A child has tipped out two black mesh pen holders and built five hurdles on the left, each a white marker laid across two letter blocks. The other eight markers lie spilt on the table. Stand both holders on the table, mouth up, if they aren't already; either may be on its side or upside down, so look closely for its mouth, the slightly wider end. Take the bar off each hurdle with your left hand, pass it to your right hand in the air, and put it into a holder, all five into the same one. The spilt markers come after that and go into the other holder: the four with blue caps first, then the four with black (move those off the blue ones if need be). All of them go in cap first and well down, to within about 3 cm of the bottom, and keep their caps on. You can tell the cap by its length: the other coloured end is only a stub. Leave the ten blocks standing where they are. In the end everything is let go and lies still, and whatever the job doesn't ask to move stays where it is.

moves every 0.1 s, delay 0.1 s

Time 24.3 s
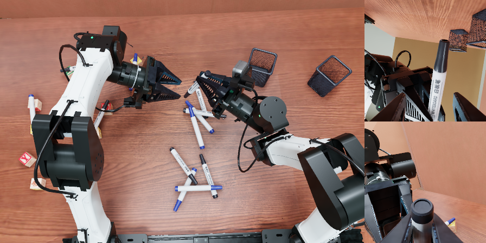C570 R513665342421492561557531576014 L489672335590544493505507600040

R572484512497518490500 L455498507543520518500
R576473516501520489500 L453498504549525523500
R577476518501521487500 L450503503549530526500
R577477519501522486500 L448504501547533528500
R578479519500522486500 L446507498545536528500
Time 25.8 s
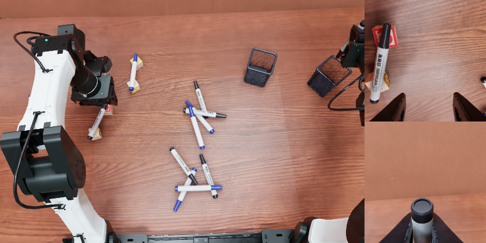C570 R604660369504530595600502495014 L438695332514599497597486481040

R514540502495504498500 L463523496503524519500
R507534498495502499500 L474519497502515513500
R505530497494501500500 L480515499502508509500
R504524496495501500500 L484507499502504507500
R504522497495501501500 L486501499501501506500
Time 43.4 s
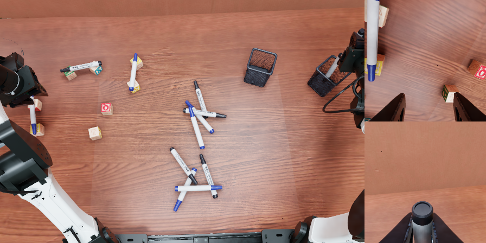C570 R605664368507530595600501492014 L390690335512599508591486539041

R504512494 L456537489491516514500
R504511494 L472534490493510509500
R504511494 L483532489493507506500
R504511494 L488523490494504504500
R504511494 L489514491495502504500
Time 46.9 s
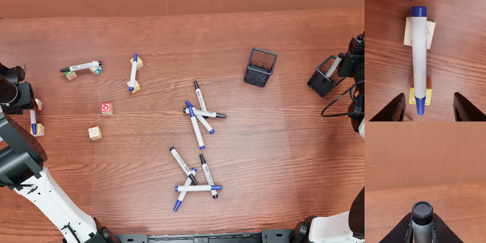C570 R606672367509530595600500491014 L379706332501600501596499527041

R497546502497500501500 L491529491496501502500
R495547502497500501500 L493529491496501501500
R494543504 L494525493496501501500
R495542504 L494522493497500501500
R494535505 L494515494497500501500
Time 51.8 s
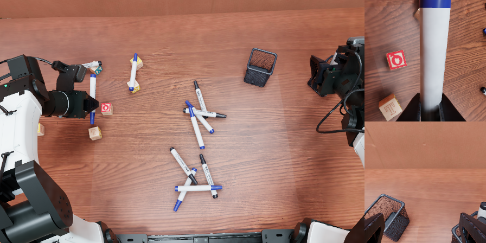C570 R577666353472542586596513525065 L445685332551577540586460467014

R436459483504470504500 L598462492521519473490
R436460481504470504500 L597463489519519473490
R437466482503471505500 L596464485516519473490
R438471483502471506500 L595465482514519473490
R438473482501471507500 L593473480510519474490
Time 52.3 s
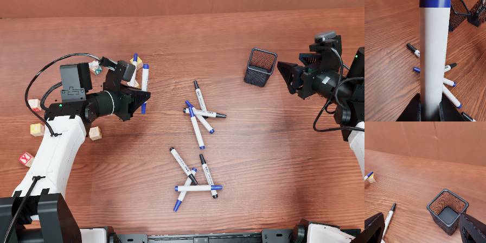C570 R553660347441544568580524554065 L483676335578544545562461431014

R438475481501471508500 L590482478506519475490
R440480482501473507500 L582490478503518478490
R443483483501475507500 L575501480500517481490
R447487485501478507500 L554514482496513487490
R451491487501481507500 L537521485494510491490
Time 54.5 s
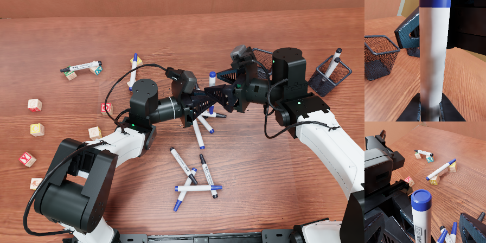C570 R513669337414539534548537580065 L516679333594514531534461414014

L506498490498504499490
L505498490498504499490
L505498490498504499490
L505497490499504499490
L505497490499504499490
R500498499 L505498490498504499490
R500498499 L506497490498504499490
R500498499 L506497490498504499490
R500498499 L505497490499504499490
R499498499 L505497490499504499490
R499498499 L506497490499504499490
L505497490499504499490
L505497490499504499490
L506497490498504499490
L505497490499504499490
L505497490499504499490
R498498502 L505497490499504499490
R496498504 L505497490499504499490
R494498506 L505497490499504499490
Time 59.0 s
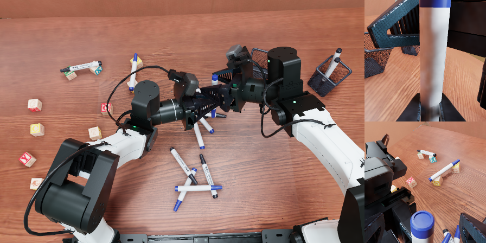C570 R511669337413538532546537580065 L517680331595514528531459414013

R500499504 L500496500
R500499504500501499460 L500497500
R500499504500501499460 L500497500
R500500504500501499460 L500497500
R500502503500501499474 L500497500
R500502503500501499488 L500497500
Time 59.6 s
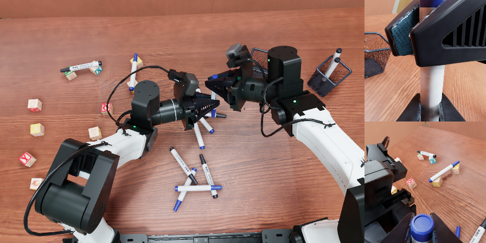C570 R511669337413538533546537581013 L517680331595514528531459414013

R500502503499501499488 L500497500
R500502503499501499488 L500497500
R500502503 L500497500
R500500500500500500490 L500497500
L500497500
L501497500
L500497500
R500500500500500500506 L500497500500500500528
L500497500500500500528
L500498500500500500520
L501503500
L501505501
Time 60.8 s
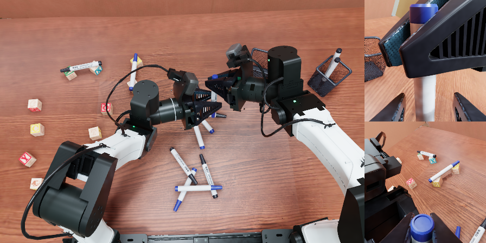C570 R511669337413538533546537580014 L517678331595513528531460414041

L501505501
L500505501
L500505501
R508488502503500501500 L492501499499500500500
R515476503507500501500 L483497496500500500500
R530471505508503500500 L471498496499499502500
R543468507509507499500 L463500499497497504500
R558462511511514497500 L461497512497494509500
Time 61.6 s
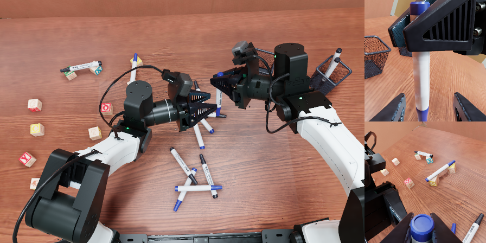C570 R518666340415539537551537578014 L510676329595514528532457415040

R566457514513520495500 L463492523497492512500
R574458519513525492500 L462494538496488519500
R580462522513529490500 L458497549496485524500
R584470525512531489500 L450505557494481531500
R586476524511532489500 L443511563492478536500
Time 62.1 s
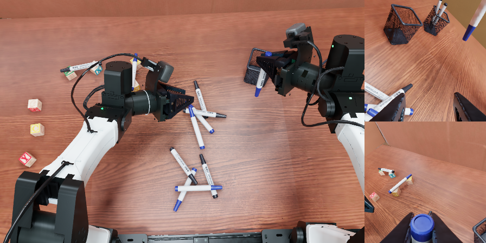C570 R551654350438538569579523558014 L493676338580549534558448437041

R588486526508533489500 L438521567488477539500
R590492528507534489500 L434530566485476541500
R592495528508534489500 L434534562484476540500
R593502528506535490500 L434534558484476539500
R588519523503534492500 L439534550484478535500
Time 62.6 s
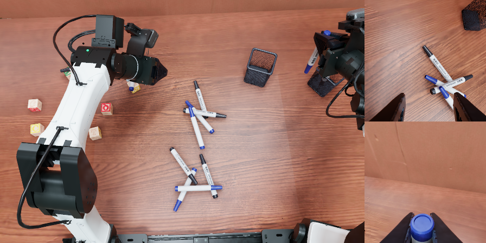C570 R581651361473534590596508526014 L475681355544584532588467465041

R583531518501533494500 L443533544485479532500
R566538511499527496500 L449534536487481528500
R551547506497521498500 L455534532490483524500
R532544501496514499500 L463538525492487519500
R520539498496509500500 L470542520494489514500
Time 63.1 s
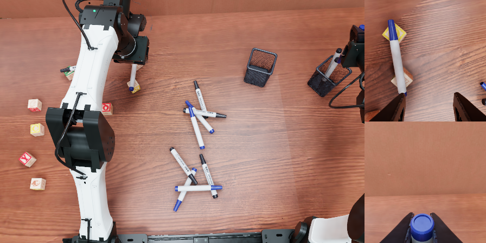C570 R603661369502530595600500498014 L461689367511597522599492486041

R513527495496506501500 L477548510493492510500
R510517494497505501500 L481551503492494508500
R509512494498504501500 L484541501493496506500
R508511494498504501500 L485536496492497505500
R508511494498503501500 L486531497493497504500
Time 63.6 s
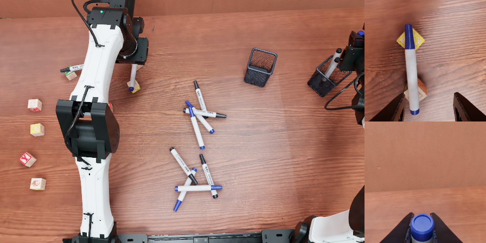C570 R604665370505531595600499495014 L458697370505598520599497490041

R508511494498503501500 L487529497494497504500
R508511494498503501500 L487527498494497504500
R508511494498503501500 L487526497494497504500
R507511494498503501500 L487521498495497504500
R506509495498503501500 L487518498496497504500
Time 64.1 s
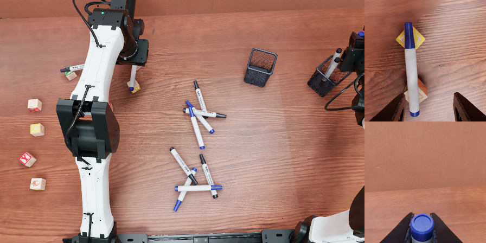C570 R606666369506532594600500494014 L458698370505598519599497490041

R504505498 L487518498496498504500
R503503498 L487518498495498504500
R503503498 L488517499496498503500
R502503498 L488516499496498503500
R502503498 L488517499496498503500
R502503498 L488516499496498503500
R502503498 L488516499496498503500
R502503498 L488517500496498503500
R502502499 L488517500496498503500
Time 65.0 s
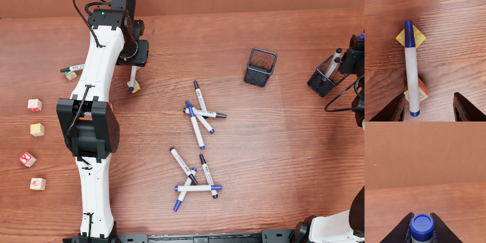C570 R606667368507533594600500493014 L458699369505598519599497490041

R502500499 L488516500496498503500
L487516500496498503500
L488516500496498503500
L488516500496498503500
L488516500497498503500
L488516500497498503500
L488517500496498503500
L488517499496498504500
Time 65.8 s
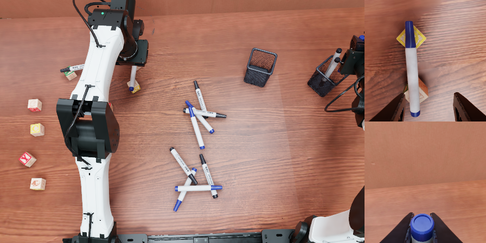C570 R606667368507533594600500492014 L458699369505598519599497490041

L488516499496498503500
L488516499496498503500
L488517499496498503500
L488516499496498504500
L488516499496498504500
L488516499496498503500
L488516499496498503500
L488517499496498503500
R500508501 L484525502495497505500
R500517501 L480534505495496506500
R500531502 L476542507494496506500
R501544502 L474546508494495506500
R502552501497500501500 L476547506494496505500
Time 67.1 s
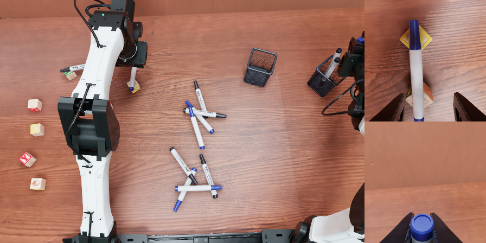C570 R607675369508531595600499492014 L455706371502599516600499493041

R503552499497500501500 L480545503495497505500
R504548499 L484543502495497504500
R503545499 L486545497493498504500
R501538500 L486547495492498504500
R500535500497499501500 L486546494492498504500
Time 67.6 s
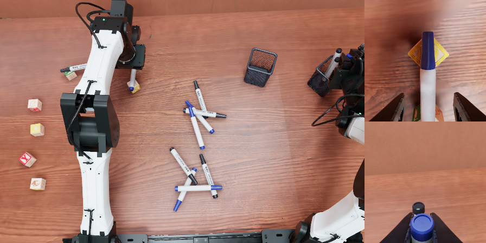C570 R609688369510527596600498491014 L453713373502598517600499494041

R498534498495498502500 L486540494493498504500
R496533496493498503500 L486533493493498504500
R495533495491498503500 L486530493493498504500
R494532495491498503500 L486529493494498504500
R494532495492498503500 L486529493494498504500
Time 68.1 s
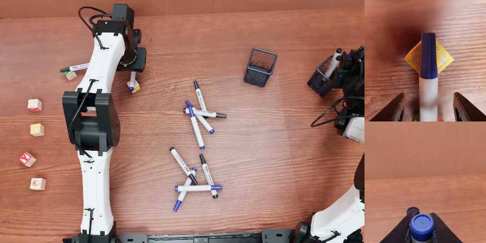C570 R610688370510525596599498490014 L453715373502599517600499494041

R494532495492498504500 L486528493493498504500
R494532495491498504500 L488518496495498503500
R494532495491498503500 L489511498497498502500
R494532495492498503500 L489511499498498502500
R494532495492498503500 L489511499497498502500
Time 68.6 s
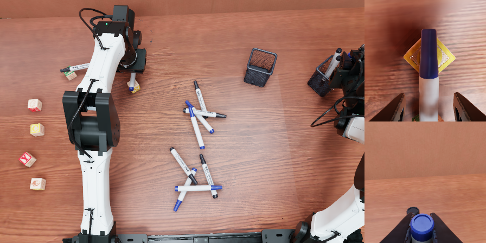C570 R610688370510525596599498490014 L453716373502599516600499494041

R494532495491498503500 L489512498497498503500
R494532495491498503500 L489511499498498503500
R494532495492498503500 L489511499498498503500
R494532495492498504500 L489512499497498502500
R494532495491498504500 L489512499497498502500
R494532494491498503500 L489511499498498502500
R494532495492498503500 L489511499498498503500
R494532495491498503500 L489512499497498503500
R494532494491498504500 L489512499497498503500
R494532495492498503500 L489511499498498502500
R494532495491498503500 L489511499498498502500
R494532494491498503500 L489512499497498503500
R494532495492498503500 L489512498497498503500
R494532495492498504500 L489511499498498503500
R494532494491498504500 L489512499497498502500
R494532494491498503500 L489512498497498502500
R494532495491498503500 L489511499498498502500
R494532495491498503500 L489512499497498503500
R494531495492498504500 L489512498497498503500
R494531495492498504500 L489511499498498503500
R494532494491498503500 L489511499498498503500
R494532494491498503500 L489512498497498502500
R494532495491498503500 L489512498497498502500
R497525495493498503500 L489512499497498502500
R501519496494499502500 L489512499497498503500
R503516497495499502500 L489512499498498503500
R504512499496499501500 L488511499498498503500
R501517500496498501500 L489512498497498503500
R499522501496497501500 L489512498497498502500
R497526502496497501500 L489512498497498502500
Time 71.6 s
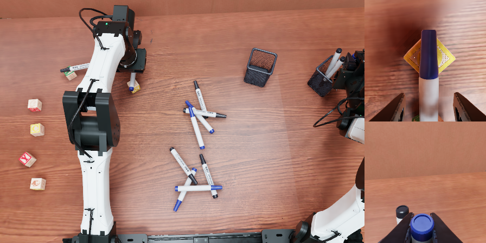C570 R613688369513524596599498488014 L453716373502599516600499494041

R496529502496497502500 L489512498497498502500
R494529501495496502500 L489512498497498503500
R493528500494496503500 L489512498497498503500
R492528499493496503500 L489512498497498503500
R493516500496497502500 L489512498497498503500
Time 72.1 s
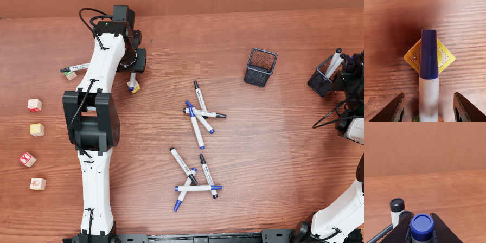C570 R613694369512527596599499488014 L453716373502599516600499494041

R494506501498497500500 L489512498497498502500
R494506501498497500500 L490511499497498502500
R495506501499497500500 L491511499498499502500
R495505502499497500500 L494511500
R495505502499497500500 L496511500
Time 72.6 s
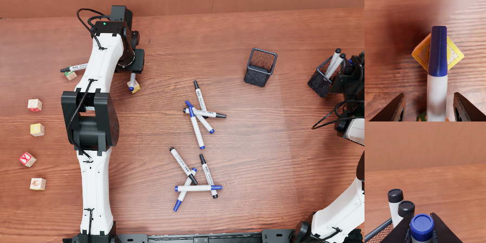C570 R613694369512528595599499488014 L452716372501599515600500495041

R495505502499497500500 L496511500
R495505502499497500500 L496511500
R495505502499497500500 L496511500
R495505502499497500500 L496511500
R495504502 L496511500
R496502501 L496511500
R497500501 L496511500
R497500501 L497509500
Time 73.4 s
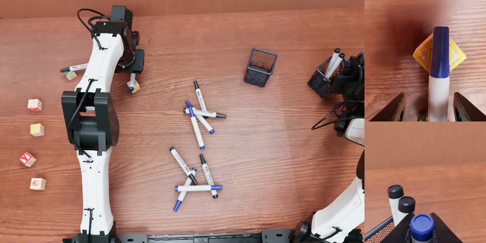C570 R613696369510528595599499490014 L451717372500599515600501495041

R498500501 L497506500
R498500501 L497505500
R498500501 L497505500
R498500501 L497505500
R498500501 L498505500
R498500501 L498505500
L498505500
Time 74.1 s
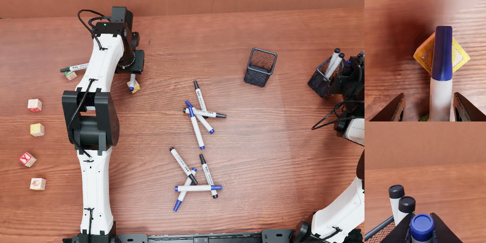C570 R612696369510528595600499490014 L451717372500599515600501495041

L498505500
R500500501500500500540 L498505500499500501460
R500500500500500500540 L498504500499500500460
R501500500500500500533 L498503500499500500485
R501500500500500500514 L498503500500500500487
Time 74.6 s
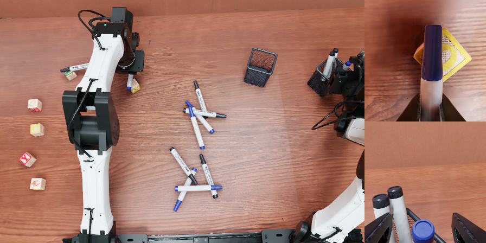C570 R612696369509528595600499491062 L451718372500599514600501495013

R500500501500500500507 L498503500500500500487
L498504500499500500487
L499504498
L499503499
R501488496501500499500 L499486501502500500490
R500476492503500499500 L500470504505500500490
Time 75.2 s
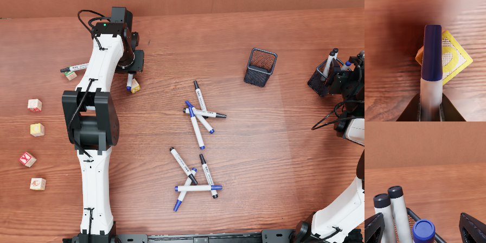C570 R612697369509530595600499491066 L451718373500599515600501495014

R498463487504500498500 L502455502506499498490
R497449482505500498500 L504440503509498497490
R495441480506498497500 L516430498510493489490
R492440479506497497500 L528423493510488481490
R478446478507490496500 L545426482505481469490
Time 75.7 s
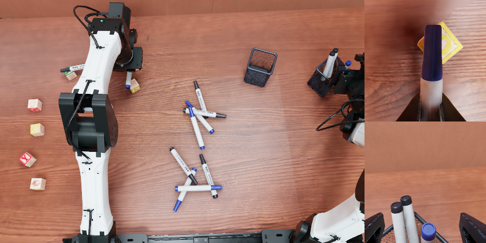C570 R609681363506528596600499494066 L454703371507598520600493503014

R465451478508484495500 L558437471498477460490
R449461476510476495500 L567450464490475454490
R438467475510471494500 L573455462485475452490
R428472474511467493500 L577454462481477451490
R422472474512464493500 L579450460477479451490
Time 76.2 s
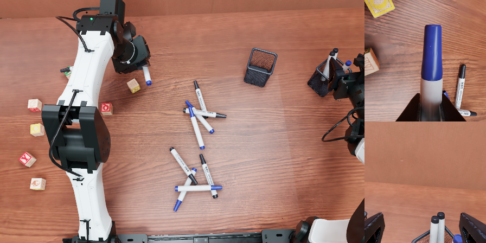C570 R594669355483520597598494519066 L472692361543589518582453534014

R418474472513462493500 L578448459472482452490
R418476470513462493500 L576447458468485453490
R418479468513462492500 L574449457464489455490
R419480467513462492500 L571450455460492457490
R422479470514463493500 L565455456460496461490
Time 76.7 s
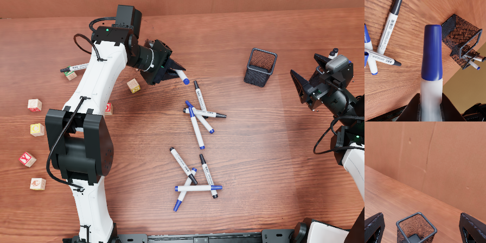C570 R562662346440510579577482561066 L500682350580559505541439568014

R424478473515463493500 L557460457460499465490
R426480473515464493500 L541478465466501474490
R428481475515466493500 L527495471471502482490
R433489479513470494500 L514502479481502488490
R438494484512474495500 L508506484487502492490
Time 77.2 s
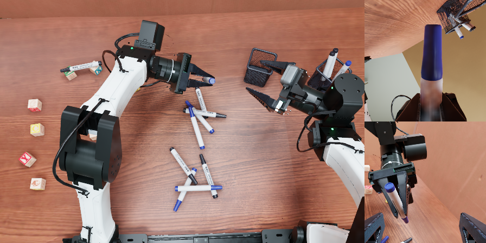C570 R531657336410506543539466585066 L515680343594533494522455587014

R449502493509482497500 L506502486491503495490
R458508501507488498500 L506499487493503496490
R471513507504494499500 L506498489495503496490
R480515512503498500500 L506498489495503496490
R489512513 L505498489496503496490
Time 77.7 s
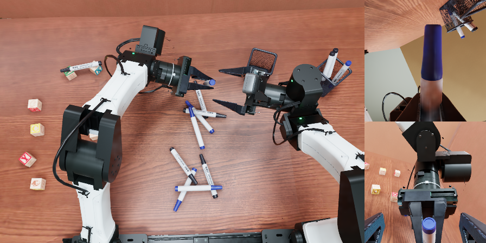C570 R514665334403506525520460590066 L515681342595532493520459589014

R493510512 L506498489496504496490
R496504508501503500500 L505498489496504496490
R498501505500503500500 L505497489496504496490
R498497503 L506497490497503496490
R499497503 L506497491498503496490
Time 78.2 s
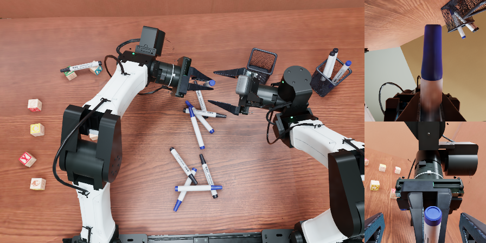C570 R513668336403507525521461590066 L515682341595532492520460589014

R499497503 L506497491497503496490
R498497502 L505498489496503496490
R498497502 L505497489497503496490
R499497502 L505497489497504496490
R499497502 L505496490497504496490
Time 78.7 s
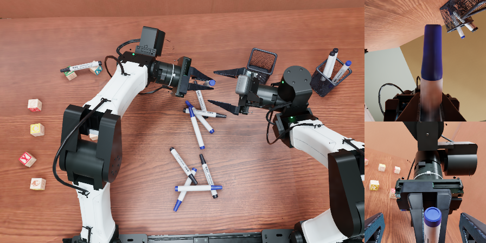C570 R513668336404507525521461590066 L515682342595531493520460589014

R499497502 L506496490497504496490
R499497502 L506495491498503496490
R499497502 L506496491498503496490
R498497502 L506496491498503496490
R499497501 L505496490497504497490
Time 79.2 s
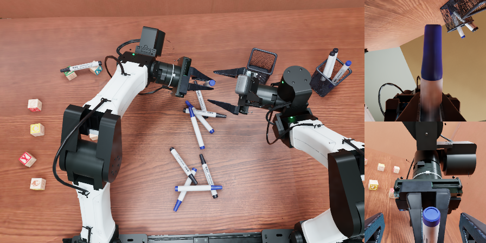C570 R513668336404507527522460589066 L515682341595531493520460589014

R499497501 L505497489497504497490
R500497500 L506496491498503496490
R500497500 L506494493500503496490
R500497500 L506495492498503496490
R500497500 L505496490497503496490
